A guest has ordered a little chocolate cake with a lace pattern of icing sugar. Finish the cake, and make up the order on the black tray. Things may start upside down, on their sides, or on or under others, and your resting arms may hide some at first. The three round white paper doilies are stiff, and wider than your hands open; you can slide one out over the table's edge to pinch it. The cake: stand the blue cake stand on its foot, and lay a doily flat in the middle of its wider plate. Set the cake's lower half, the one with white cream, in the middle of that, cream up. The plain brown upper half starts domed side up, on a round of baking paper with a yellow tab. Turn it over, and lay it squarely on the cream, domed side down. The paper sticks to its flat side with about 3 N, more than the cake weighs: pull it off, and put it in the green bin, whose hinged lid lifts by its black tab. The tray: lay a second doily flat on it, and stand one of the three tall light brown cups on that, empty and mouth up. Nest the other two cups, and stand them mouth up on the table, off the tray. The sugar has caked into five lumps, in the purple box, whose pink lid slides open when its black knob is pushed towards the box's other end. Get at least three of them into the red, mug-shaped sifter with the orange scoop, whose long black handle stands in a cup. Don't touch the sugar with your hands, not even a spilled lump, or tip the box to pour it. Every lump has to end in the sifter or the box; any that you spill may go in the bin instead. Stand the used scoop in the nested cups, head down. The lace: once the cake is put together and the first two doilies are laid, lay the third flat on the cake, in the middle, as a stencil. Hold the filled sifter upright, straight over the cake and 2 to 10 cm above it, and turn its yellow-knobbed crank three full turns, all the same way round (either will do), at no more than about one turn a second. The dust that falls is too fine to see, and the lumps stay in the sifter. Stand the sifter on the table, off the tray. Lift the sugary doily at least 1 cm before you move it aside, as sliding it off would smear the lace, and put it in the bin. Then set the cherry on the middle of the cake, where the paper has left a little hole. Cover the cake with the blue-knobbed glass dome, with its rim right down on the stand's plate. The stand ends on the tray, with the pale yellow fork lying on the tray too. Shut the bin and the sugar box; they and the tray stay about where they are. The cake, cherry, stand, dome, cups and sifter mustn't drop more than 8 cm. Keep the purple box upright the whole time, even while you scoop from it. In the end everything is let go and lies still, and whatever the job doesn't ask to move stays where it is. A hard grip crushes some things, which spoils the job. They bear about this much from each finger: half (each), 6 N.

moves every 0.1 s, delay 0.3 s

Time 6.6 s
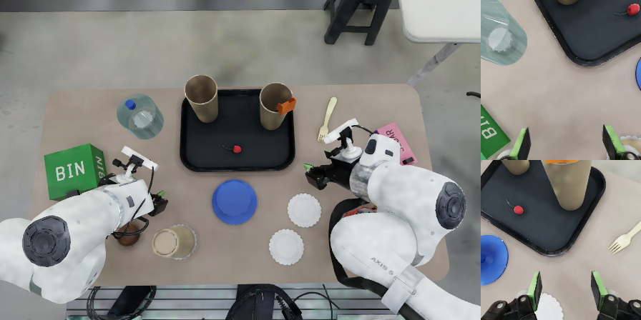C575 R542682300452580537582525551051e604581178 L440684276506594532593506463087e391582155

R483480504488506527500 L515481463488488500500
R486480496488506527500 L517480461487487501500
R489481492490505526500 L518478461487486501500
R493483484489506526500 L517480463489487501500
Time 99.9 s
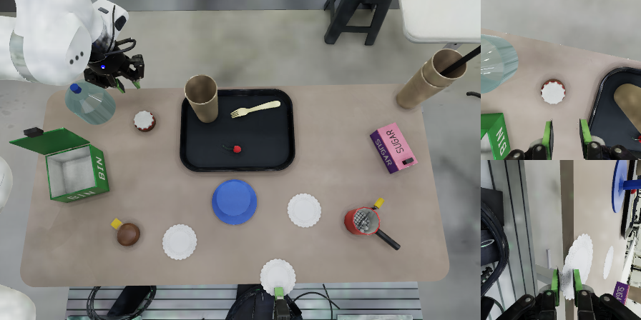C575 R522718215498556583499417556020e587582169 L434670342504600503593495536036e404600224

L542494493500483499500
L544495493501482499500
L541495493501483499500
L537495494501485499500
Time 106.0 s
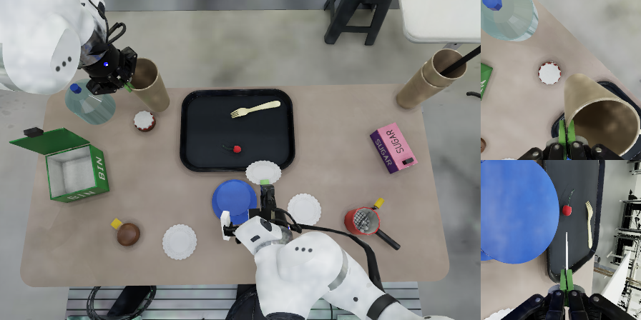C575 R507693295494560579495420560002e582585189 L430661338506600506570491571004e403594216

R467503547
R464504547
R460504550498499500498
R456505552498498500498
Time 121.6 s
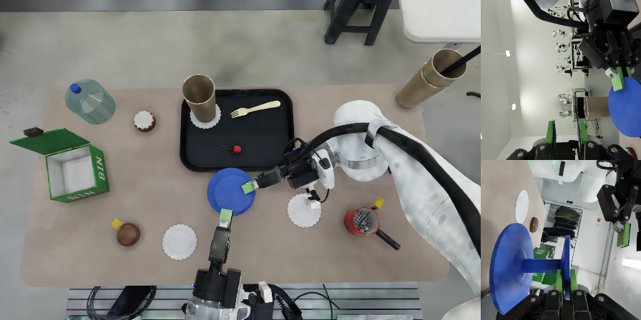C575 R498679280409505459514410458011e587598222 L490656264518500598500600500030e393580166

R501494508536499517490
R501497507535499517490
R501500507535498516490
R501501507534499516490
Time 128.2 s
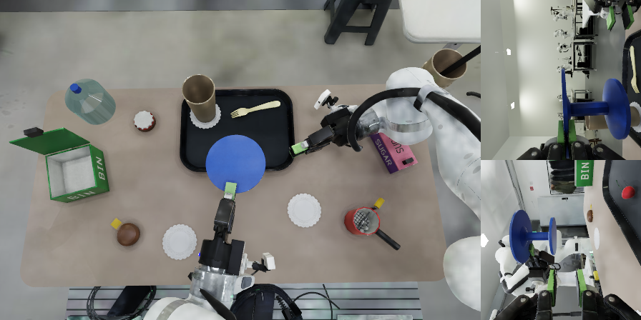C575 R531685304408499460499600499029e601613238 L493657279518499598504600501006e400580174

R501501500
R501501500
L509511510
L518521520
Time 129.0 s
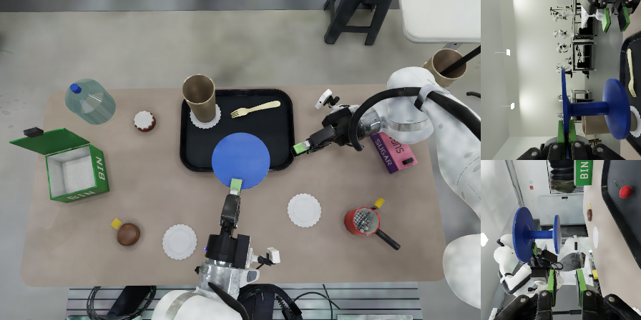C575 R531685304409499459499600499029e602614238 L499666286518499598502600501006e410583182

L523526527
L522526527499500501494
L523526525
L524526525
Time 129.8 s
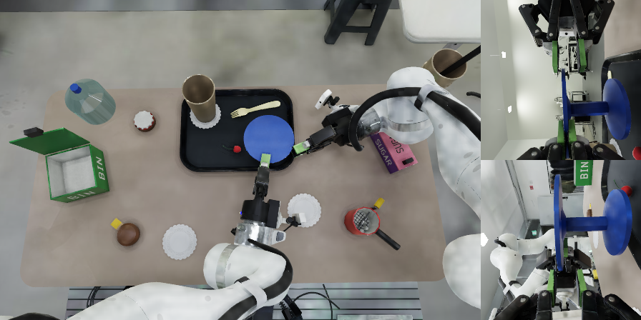C575 R531685304409499459499600499029e602614238 L516687305518500598501600500006e432597202

R498495498 L501521500
R498493498 L501526501
R498493499 L501525501498501502494
R498491498 L501522501497501503494
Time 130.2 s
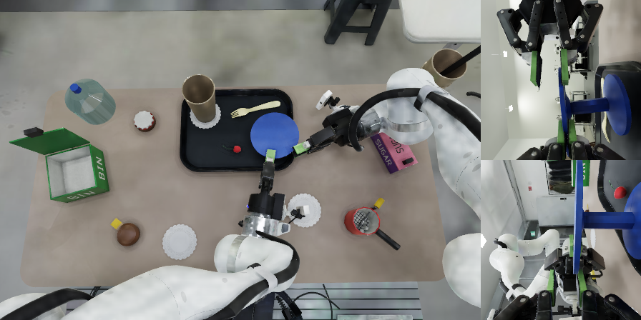C575 R532687304408501460501600500029e602614238 L518691307517497598503600502007e436602206

R498489498 L500519500496501503493
R498489498 L500518500496501502493
R498489498 L500518500496501502493
R498489498 L500518500496501502493
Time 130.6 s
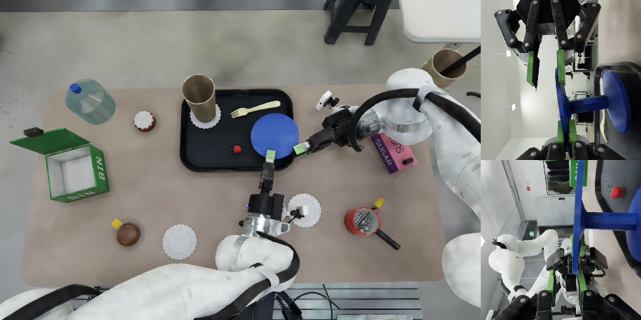C575 R532688304408501460501600500029e602614238 L518692307517496598502600504008e437603207

R498489498 L500518500496501502493
R498489498 L500518500496501502493
R498489498 L500518500496501502493
R498489498 L500518500496501502493
R498489498 L500518500496501502493
R498489498 L500518500496501502493
R498489498 L500518500496501502493
R498489498 L500506500496501502493
R498489498 L500495500496501502493
R498491499 L500487500496501502493
R499497500 L501483501498501502493
R499503501 L501492501
R502506501
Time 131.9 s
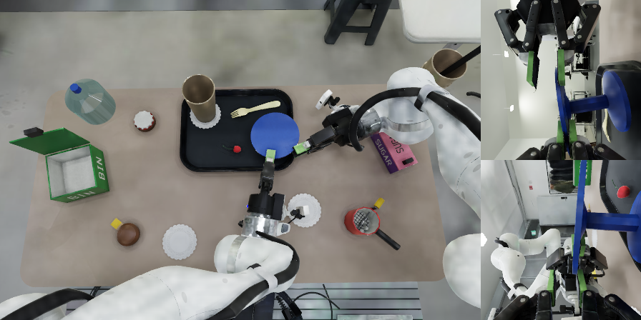C575 R531684304409499459499600500029e602614238 L518688307518499598501600501007e435601205

R516500496 L499504501
R529494491 L499503501
R532476488
R525463487
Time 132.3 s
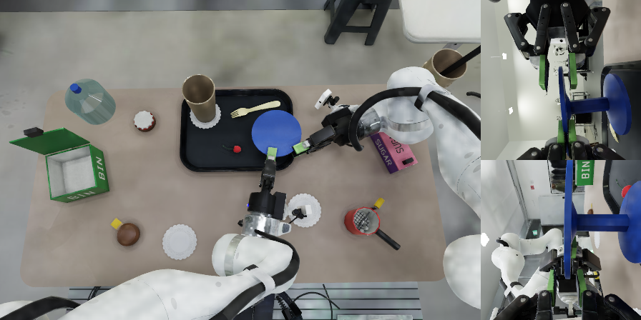C575 R532685303409499459499600499029e603612237 L518686307518500598500600500006e433599204

R514465485506497492500
R513474485512494486500
R512483486517493481500
R510489487518492479500
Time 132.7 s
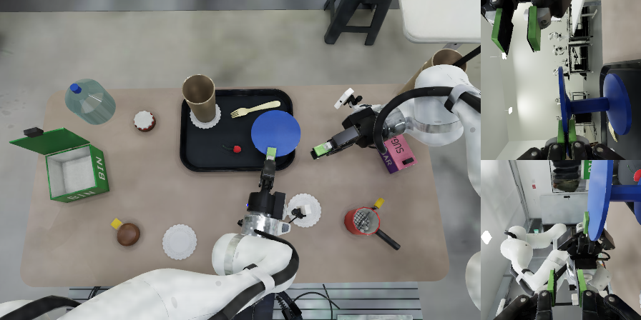C575 R543672298409502458502600502029e605605229 L518686307518500598500600500006e433599204

R510493487518492478500
R510491487518491478500
R512491487519492478500
R512490487519492478500
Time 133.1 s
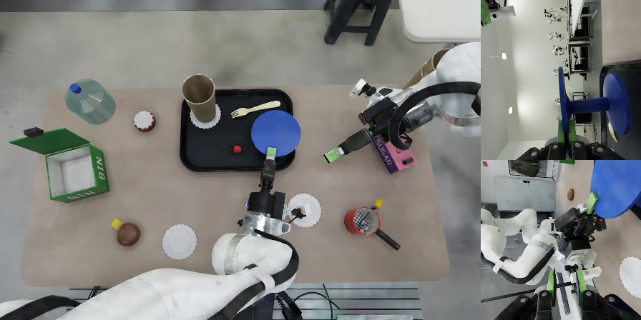C575 R548665292423544453531589533029e600592213 L518686307518500598500600500006e433599204

R511490487519492479500
R511491488518492479500
R511492488519492478500
R512490488519492477500
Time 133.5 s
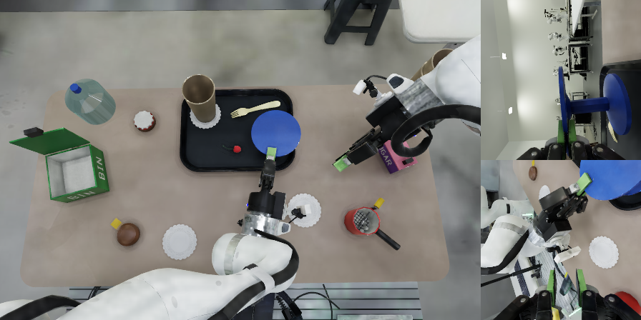C575 R553660287447576462549564560029e596585196 L518686307518500598500600500006e433599204

R512489488519492478500
R512490489518492479500
R512491490518492480500
R511490490518493481500
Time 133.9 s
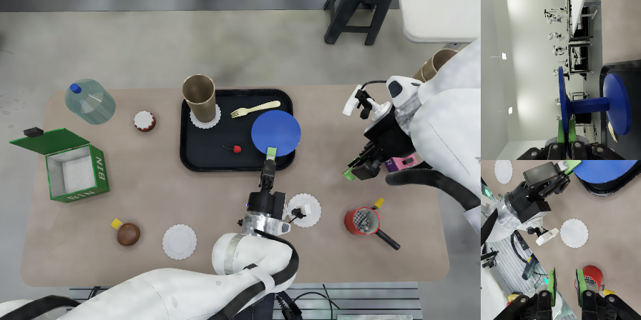C575 R557655283475594478555532577029e595582180 L518686307518500598500600500006e433599204

R506495494510496489500
R503500499503499497500
R502503505
R501500504
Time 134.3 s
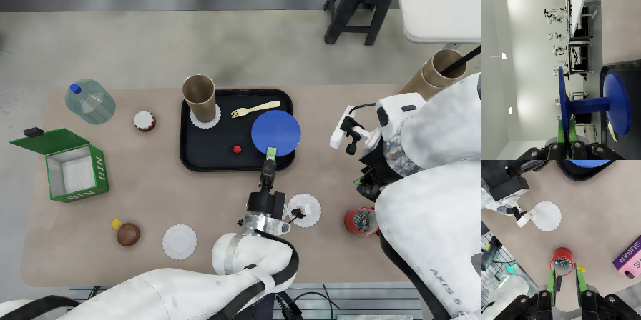C575 R561651278500600500550500586029e594581166 L518686307518500598500600500006e433599204

R499498500
hold
hold
hold
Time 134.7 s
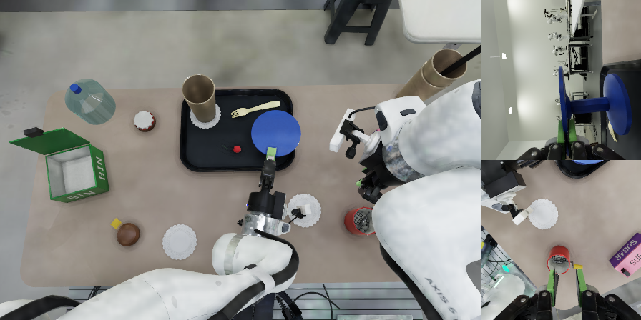C575 R561651279499600499550501586029e594581165 L518686307518500598500600500006e433599204

L499509502498500502494
L497519504497500503494
L497521505497500503494
L498517503499500503494
L501510500
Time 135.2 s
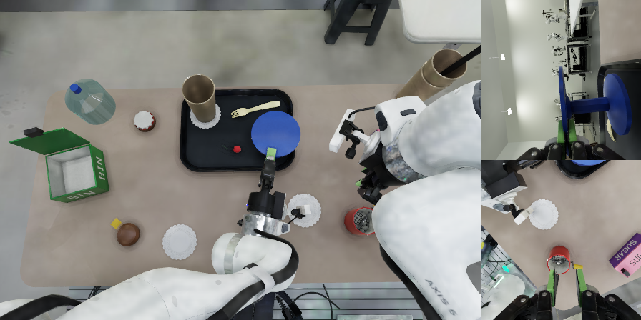C575 R561651279499600499550501586029e594581164 L517690308519503598498600498006e434600205

L500509500
L500504500
L500502500
hold
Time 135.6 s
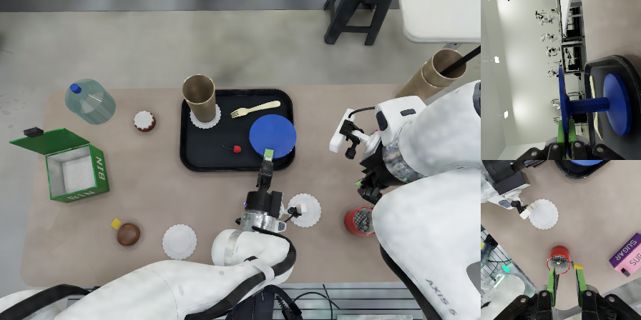C575 R561651280499600499550501586029e594581164 L517695309519504598495600497006e435602207

hold
hold
hold
hold
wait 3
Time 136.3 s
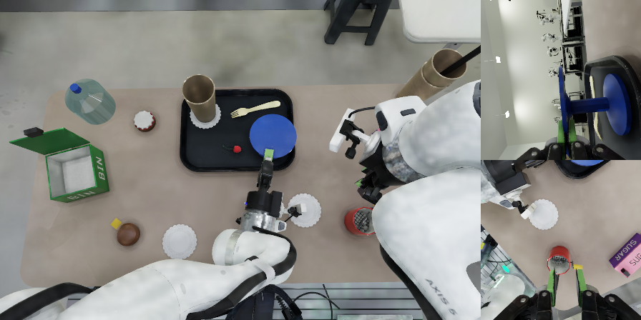C575 R561651280499600499550501586029e594581164 L517695309519504598495600497006e436603207

hold
L499501500500500500520
L499501500500500500520
L500500500500500500518
L501498500500500500509
L495499477
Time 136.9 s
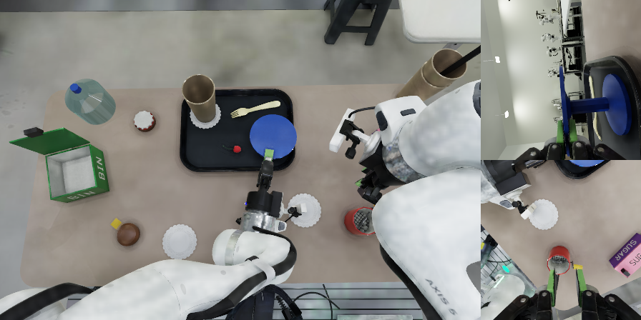C575 R561651280499600499550501586029e594581164 L517696309519505598495600496017e436602207

L488500455499499500500
L468491444490493499500
L451483454480488499500
L441481464474486499500
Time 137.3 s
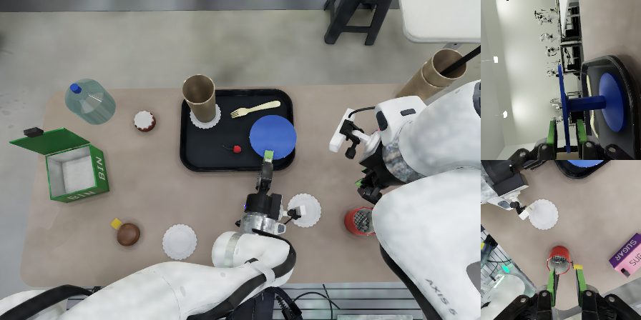C575 R561651280499600499550501586029e594581164 L515697301518506598495600495026e432598203

L440488463474486499500
L443503461476486500500
L448505463477487500500
L448508465480489500500
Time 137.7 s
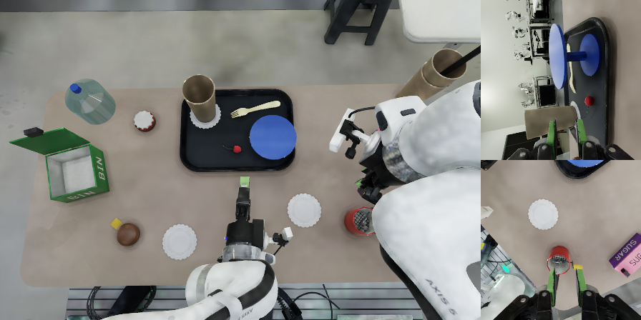C575 R561651280499600499550501586029e594581164 L493691283500537593502593463026e416586188

L447513464482490500500
L446521463490495500500
L446524463497499500500
L454525468
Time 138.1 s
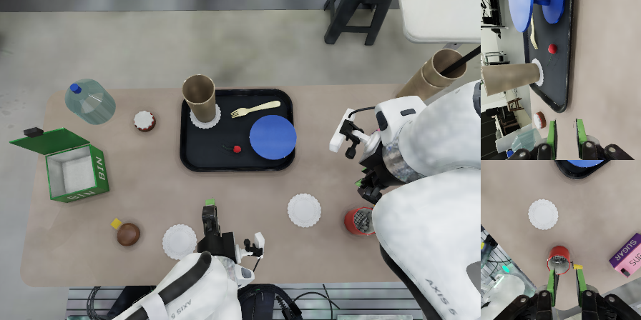C575 R561651280499600499550501586029e594581164 L472695267486562577512578439026e400581174

L464521475
L485510491
L495503498
L502498503
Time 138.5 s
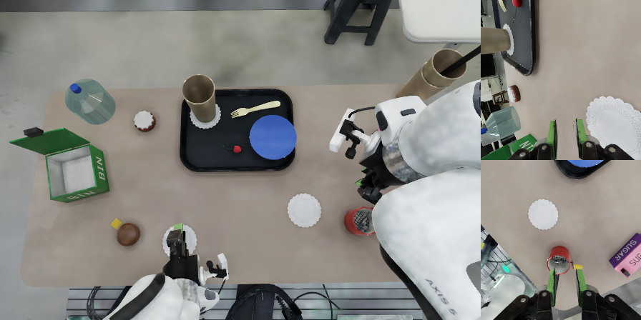C575 R561651280499600499550501586029e594581164 L453705254485564575513577437026e390580165

hold
hold
hold
hold
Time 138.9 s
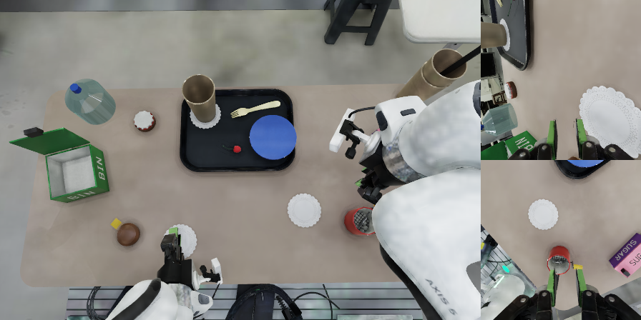C575 R561651280499600499550501586029e594581164 L452705254485564575513577437026e390580164

L500510500
L500520500
L500522501
L501515502
L501506502
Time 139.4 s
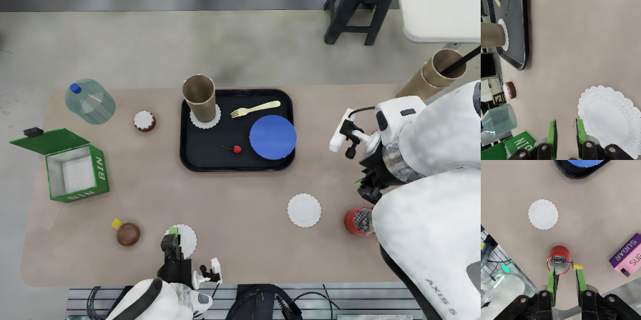C575 R561651280499600499550501586029e594581164 L452710253485564575512577437026e393580167

L500506501
L500504501
L500503500
L502503485
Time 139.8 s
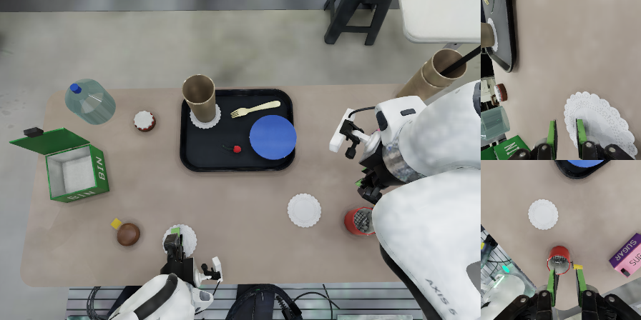C575 R561651280499600499550501586029e594581164 L452713254486564576512577437026e397580171

L505503471
L506503460
L504503461
L503503465
